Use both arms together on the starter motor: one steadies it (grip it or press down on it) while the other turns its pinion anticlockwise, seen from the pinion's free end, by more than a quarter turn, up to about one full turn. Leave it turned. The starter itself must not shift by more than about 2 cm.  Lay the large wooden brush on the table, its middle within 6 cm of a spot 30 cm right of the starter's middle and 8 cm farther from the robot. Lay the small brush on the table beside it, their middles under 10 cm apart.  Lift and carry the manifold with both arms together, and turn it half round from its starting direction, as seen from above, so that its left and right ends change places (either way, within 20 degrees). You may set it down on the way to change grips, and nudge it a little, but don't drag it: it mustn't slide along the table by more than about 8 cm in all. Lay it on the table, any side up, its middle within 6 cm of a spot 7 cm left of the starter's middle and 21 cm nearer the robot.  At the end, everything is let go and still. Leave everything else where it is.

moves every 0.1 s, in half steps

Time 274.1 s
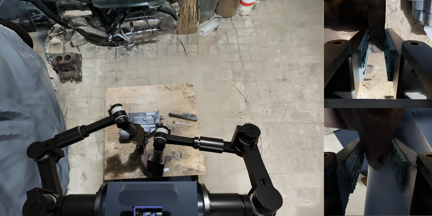C568 R479809266489593465596501472028 L466799316521598497513500599014

R475498490498518499490 L503500500500520503490
R476500488500518497490 L501500498499520502490
R485500493501512498490 L500500497500514500490
R487498494500512500490 L501500498500512500490
R478498492498516499490 L504500498500518500490
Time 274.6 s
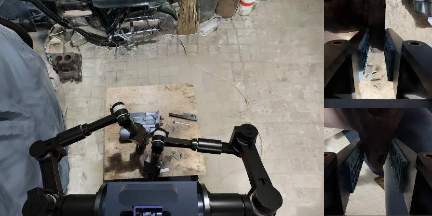C568 R472809265484593468590501457027 L467799316520598494528500596015

R475500493498518499490 L504500495500520500490
R474500494498518499490 L503500497500520500490
R485500496498512499490 L501498498500514500490
R485500496500512500490 L501498496500514500490
R478500495500516500490 L501500496502518501490
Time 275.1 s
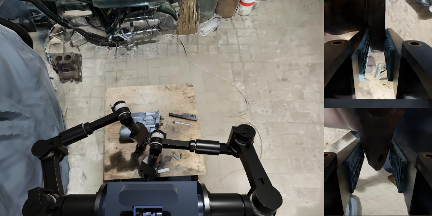C568 R466809264479593470584501445027 L468799315519598491541500591015

R475498495498518499490 L502500494502520501490
R475498495498520499490 L504500495500520500490
R485500496498512499490 L501500498500512500490
R484500497498512499490 L501500496500512500490
R477500500500518500490 L501498493500520500490
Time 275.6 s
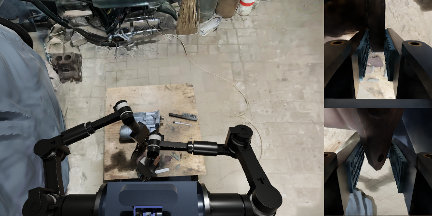C568 R460809264475593473575501434027 L469799314518598489553500585015

R474498497500518500490 L501498493500520500490
R474498497498518499490 L502500494500520500490
R486500499498512499490 L501500496499514502490
R487504500498512499490 L499504494499512502490
R479506501500516497490 L501506493500518500490
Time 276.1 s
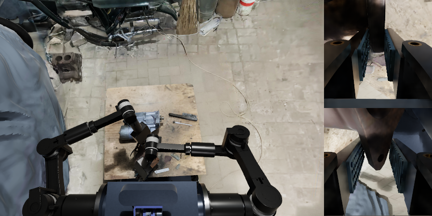C568 R454810264472593476566500425027 L470799313516598487564500577015

R474508500501518498490 L502506491500520500490
R474508500500518500490 L502508491500520500490
R486504499497510500490 L499504494500514500490
R488508498498508499490 L499508494500512500490
R484514500500512500490 L499514494500514500490
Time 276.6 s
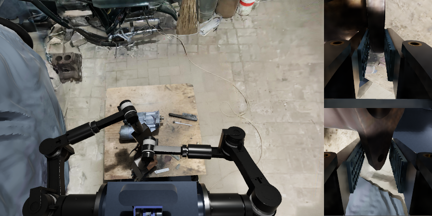C568 R449812265470593480556500417027 L470801312514598485573500568015

R484514500500512500490 L499516492500514500490
R487514500498512499490 L501514493500512500490
R490510500498510499490 L499510494500510500490
R493510499498506499490 L498512496500508500490
R494512498 L498514499502506501490
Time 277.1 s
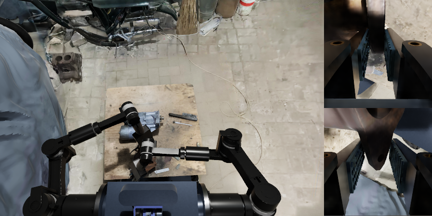C568 R445816265469593482550500413027 L471805310513598484578500563015

R496514499500504500490 L498512499500506500490
R498512499 L498510496500506500490
R500510497498504499490 L498510496
R498508499 L498510499500506500490
R497508497 L498508499
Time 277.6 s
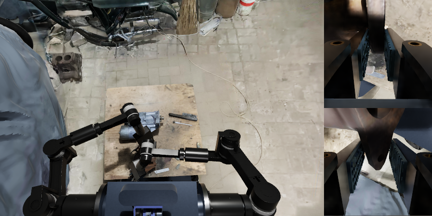C568 R444819266468593483548500412027 L471808310513598483579500561015

R498508499500504500490 L500506497
R498506499 L498506499
R500504497 L498504499
R501504498 L498504499
R501504498 L498504499
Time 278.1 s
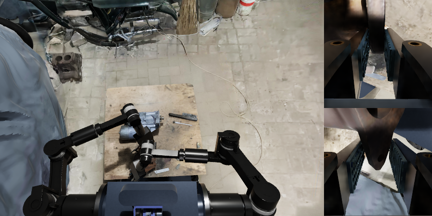C568 R444820266468593483547500412027 L471809310513598484580500560015

R501504498 L498504499
R501504498 L498506499
R501504496 L498504499
R500504497 L498504499
R501504498 L498504499
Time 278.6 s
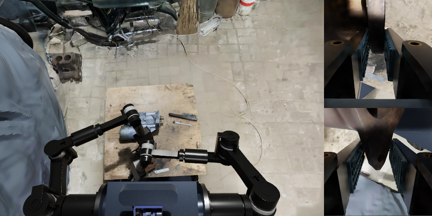C568 R444821266468593483547500412027 L471811310513598483580500560015

R501504498 L498504499
R501504498 L498504499
R501506498 L498504499
R501504498 L498504499
R501504498 L498504499
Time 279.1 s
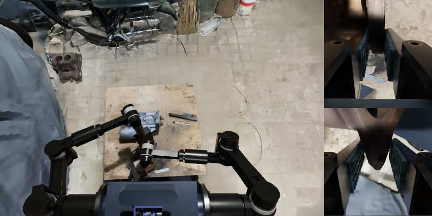C568 R444823266468593483547501412027 L471812310513598484580500560015

R503504497 L498504499
R501502498498502499530 L498502499500504500526
R501500498498502499530 L498500499500504500526
R501500498500502500528 L498500499499500502523
R501500498500500500511 L500500500499496502507
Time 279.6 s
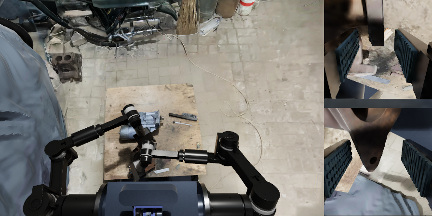C568 R444822265468593483547500412053 L470812310512598483582500557038

hold
hold
hold
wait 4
R502488501 L499492502
R503476503 L497484503
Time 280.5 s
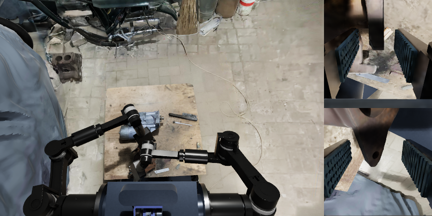C568 R444821265468593483547500411054 L470811310512598483581500558038

R505472504 L498480506
R505474504 L497480503
R505474504 L497480503
R503480503 L497486503
R509486505504494501500 L490488497499496502500
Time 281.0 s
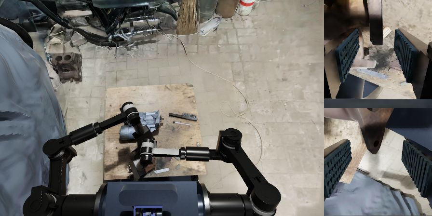C568 R445815266468593483547500412054 L469806310512598483581501559038

R516488508509486502500 L482486490499492502500
R517488511512484502500 L480486489499490502500
R514490509509488502500 L484488492500492503500
R516492508512484502500 L480494489499488504505
R521494512514480501500 L477500487498482506505
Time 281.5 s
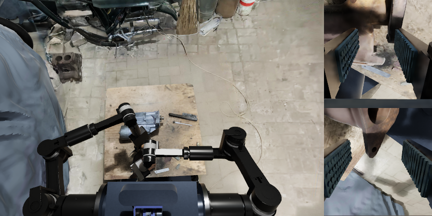C568 R450812268468594488560510421054 L464804307511598483574504567039

R521496512514480501500 L479502485498482506500
R524500512513480500496 L480502484496482505500
R524500512513480500500 L480502484496480505500
R521500512513480500500 L480504486498482506500
R521502512514480501500 L479504485498484506506
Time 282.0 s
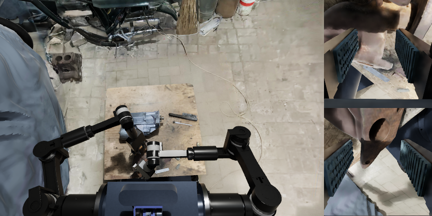C568 R456812271469595494574520436050 L459804303509598482560509579040

R523502513514480501500 L478504482498482506506
R521502515514480499500 L480506484498482506505
R521502515514480499500 L483506483498482506505
R521500515513480500500 L482504480498482506500
R521500515511482499500 L482504480499482504500
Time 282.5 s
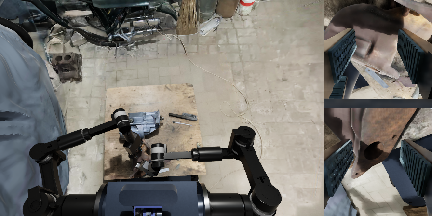C568 R462812275470595501585527455050 L454805298506598482544514589045

R520500516513480497500 L484504482499482504500
R518500520514478499500 L484504479498482506500
R516498518514480499500 L486504479498482506500
R515498520513480497495 L489502478498482506506
R514496521513480497495 L488502477499482507506
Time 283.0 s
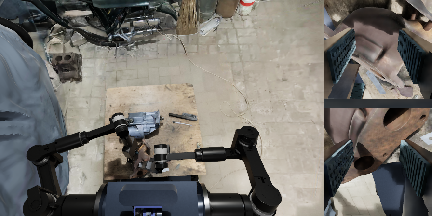C568 R466812279471596506593530477047 L450806293504598481526517595047

R514496521513482497500 L488502477499484507505
R514496521514480496500 L490502477499482504505
R511494524514478496500 L493502474499480504500
R510494523513480497500 L493502477498484506500
R510494523513482497500 L495502475498484506500
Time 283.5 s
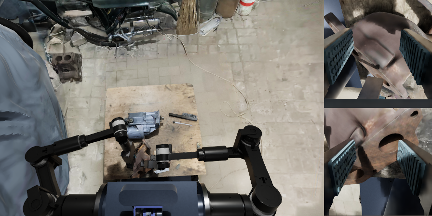C568 R469810285472595513596528500045 L447807286502598480508520598050

R508494525514480496500 L497502472499480507500
R507494523512480494500 L497500475501482506500
R504492524512480494496 L499500476499484504506
R504492524514480496500 L500500474498482506506
R504492524512482494500 L500502474499482507505
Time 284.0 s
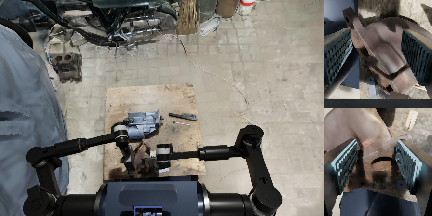C568 R471809291473594519595523520041 L447807280500598479490520597052

R504492521512482494500 L499502476501484506500
R504492521511482496500 L498502477499486504500
R503494518509484495500 L499502479499488504500
R505496517509488495500 L501502483499488504500
R501496514508488496500 L500502484500490503500
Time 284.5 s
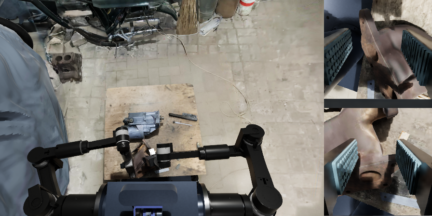C568 R472807297474593525591515538041 L447808273498598479474520595053

R501496514505488497500 L499504486500490503500
R503496513505490497500 L500504487500490503500
R501496511505492497500 L500502487500492503500
R501496508505492497500 L499502489500494503500
R501496508505492497500 L499504492500494503500
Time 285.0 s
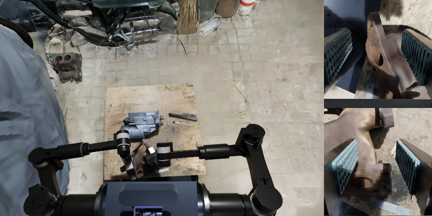C568 R473806300475593527588510547041 L447808270497598479466519592053

R502498507504494498500 L501502493
R502498507504496498500 L499504494499496502500
R499498507504494498500 L499506494499494502500
R499498507503494500500 L501504496500494503500
R501498506501496498500 L500504497
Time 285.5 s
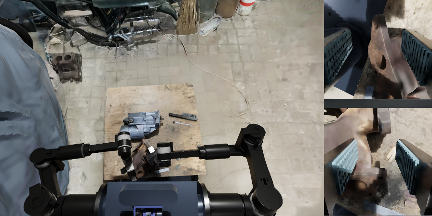C568 R473806302475592529585507552041 L447809268496598479462518590053

R502498504503496497500 L500504497500498500500
R502498504 L500504497500496500500
R499498504503496500500 L500504497500496503500
R499498504 L500504497
R501498506501496498500 L501504496500498500500
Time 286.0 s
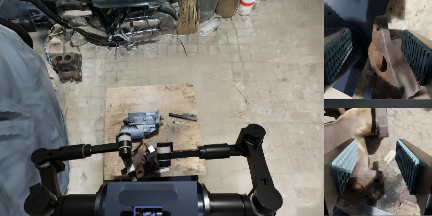C568 R473805303475592530584504555041 L447810268496598479459518589053

R501498506503496497500 L500504497500496500500
R500498503504496498500 L500504497500496500500
R500498503 L500504497499496502500
R502500504501496498500 L500504497500496503500
R501500506 L500504497
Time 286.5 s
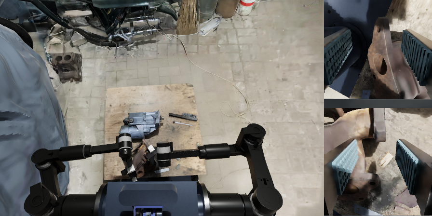C568 R473805304476592532581502558041 L446812267496598479455517588053

R499498504503498500500 L500502497500498500500
hold
hold
hold
hold
R498508506 L500510500
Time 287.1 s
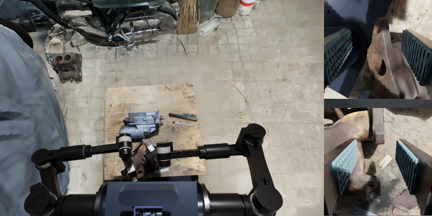C568 R473805305476591533581501559041 L446812267495598479454517587053

R497514510 L501520498
R497514510 L500520497
R495514509 L498518499
R495512509 L500516500
R495510509 L501514498
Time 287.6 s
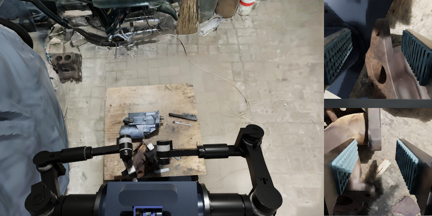C568 R472808308476591533581501558041 L446817266495598479454517587053

R497510507 L500514497
R498506506 L498510499
R499506504 L500508500
R497508503 L500508500
R497508503 L500508500
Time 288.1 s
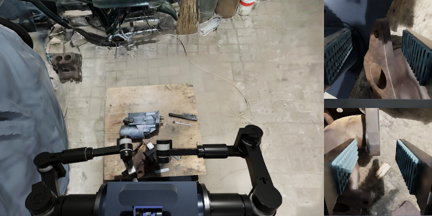C568 R472810309476591533581501558041 L446819266495598479454517587053

R497506503 L501508498
R499506502 L501508498
R499506502 L500508500
R499504502 L500506500
R499502502 L500504500
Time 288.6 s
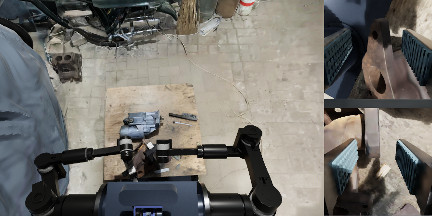C568 R471812310476591533581501558041 L446821266495598479454517587053

R497504500 L500504500
R499504502 L500504500
R499504502 L500504500
R499504502 L500506500
R499504502 L498506499
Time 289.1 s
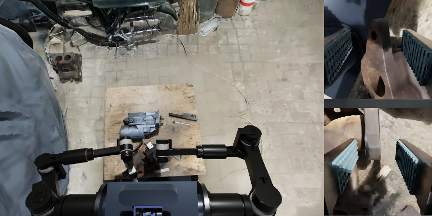C568 R471813310476591533581501558041 L446823266495598479454517587053

L500504497
R499502502 L501504498
R499504502 L500504500
R499504502 L500504500
R499504502 L500504500
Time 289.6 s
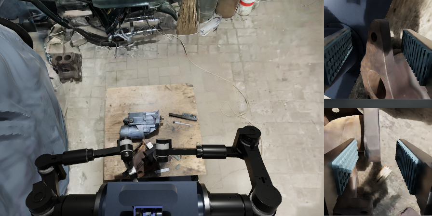C568 R471814311476591533581501558041 L446824266495598479454517587053

L500504500
R498500499500498500460 L500502500500500500460
R498500499500498500460 L500500500500500500460
R500500500500500500472 L502500501500500500460
R500500500500502500486 L503500500500500500473
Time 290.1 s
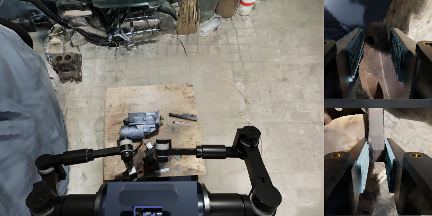C568 R470814310475591532580500561015 L446824266495598478454517587028

R500500500500502500486 L501500498500500500473
R500500500499502502486 L500500500500500500473
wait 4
R500488500 L502488501
R500476500 L502476501
R500480500 L500480500
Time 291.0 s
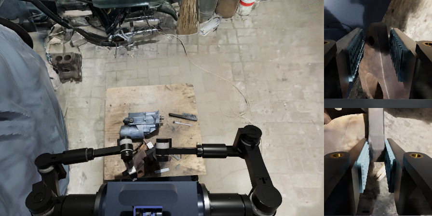C568 R471812310476592532581501559015 L446822266495598479454517587028

R497480500501500498490 L494482501500500500490
R496476499501504498490 L490478502500504500490
R496472499500504500490 L487474503500504500490
R496472499500504500490 L487474503500504500490
R496484502 L493484502
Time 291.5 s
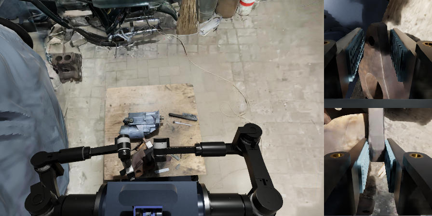C568 R471806310478592532584500555015 L443816267494598479458517589027

R494488501502504501490 L486490504500504500490
R494486498502508501490 L479488506500510500490
R491484498501508498490 L478486508500510500490
R491484498501508498490 L477484507500510500490
R491486498500508500490 L479486506499508502490
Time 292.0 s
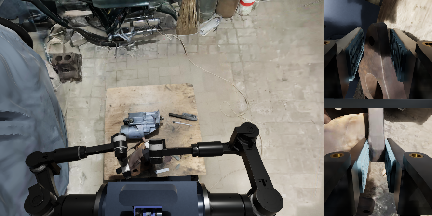C568 R469803309481592534588501547015 L438812269493598479465517592027

R490492497500508500490 L478494508499510502490
R490498497503510500490 L474500510500512500490
R489500494503510500490 L474500510500512500490
R489500494500510500490 L474500510500512500490
R490498497500510500490 L474500510500512500490
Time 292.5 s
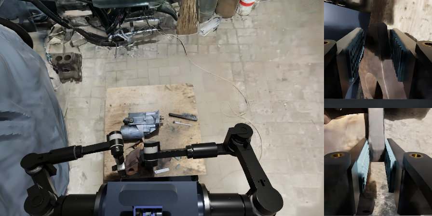C568 R467802308485592536593501536015 L431812272490598480476517596027

R490498497501510498490 L475500508500512500490
R491506495501508498490 L477506510500510500490
R489512494500508500490 L478512508500510500490
R490512497500508500490 L481512508500510500490
R493510497501506498490 L481512508499508502490
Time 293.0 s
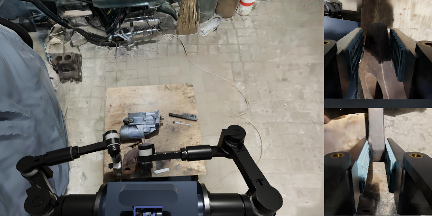C568 R465805306489592537596500526015 L426815274488598482487517598027

R493508497501506498490 L482510506499508502490
R493506497 L487508503
R494510498500502500490 L490510502500504500490
R497512500 L493512502
R497512500501500498490 L493512502500502500490
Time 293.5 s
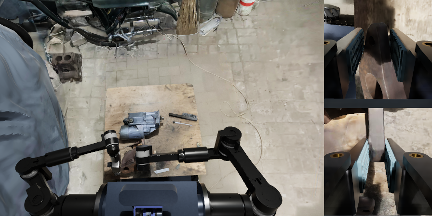C568 R464808306491592538598500522015 L423818276487598482491517598027

R497510500 L494510501
R497508497500500500490 L494510501500502500490
R497508500 L494508501
R497508500501500498490 L496508502500502500490
R497506500 L497508500
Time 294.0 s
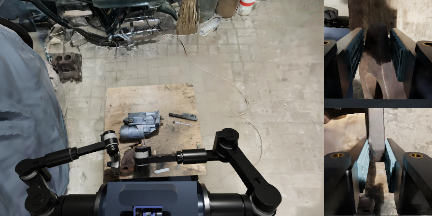C568 R463810305492592538598500519015 L421820276487598483494517598027

R497506500 L496506499
R499504502500500500490 L497504500499502502490
R499504502 L498504499
R499504502 L500504497
R500504500 L501504498
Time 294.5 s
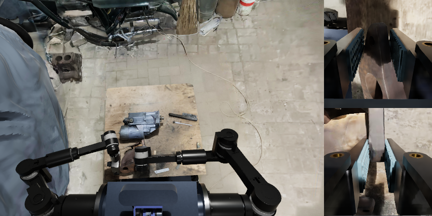C568 R463812305493592538598500518015 L421821276486597483494517598027

R499502502 L501504498
R499504502 L500504497
R499504502 L498504499
R499502502 L498504499
R500502503 L500504497
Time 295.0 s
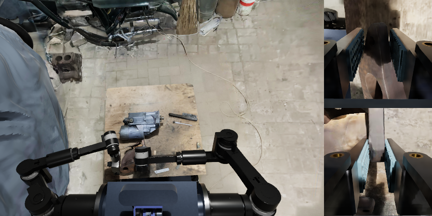C568 R463813305493592538598500518015 L421823277486598483494517598027

R499504502 L500504497
R499504502 L500504500
R499504502 L500504500
R499504502 L500504497
L500504497
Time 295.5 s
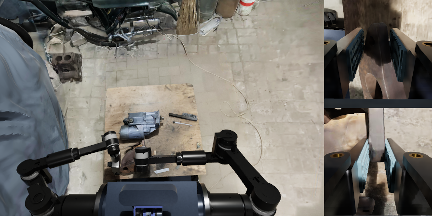C568 R463814305493592538598500518015 L421824276486597483495517598027

R499500502503496500526 L501502498500500500529
R499500502501496498526 L500500500500500500529
R499500502501496498523 L500500500500500500527
R503500500501496498508 L500500500500500500510
hold
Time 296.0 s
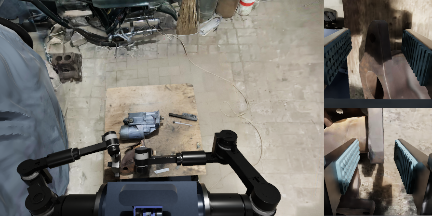C568 R462813306492591539598501519038 L421824276486598483495517598053

hold
hold
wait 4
R503488497 L500496500
R505478494 L500492500
R506474492 L500492500
